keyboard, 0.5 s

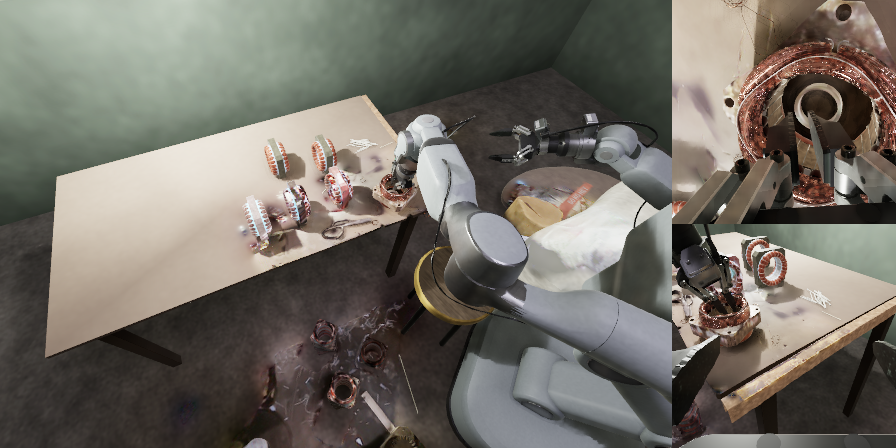R 454 654 698, -92 28 26, 27 0 96, 100. L 187 783 647, -10 95 30, 28 32 -91, 11. Camera 825, 0 84 54, 100 0 0

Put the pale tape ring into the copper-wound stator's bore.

L> d7 r78 s20 x1
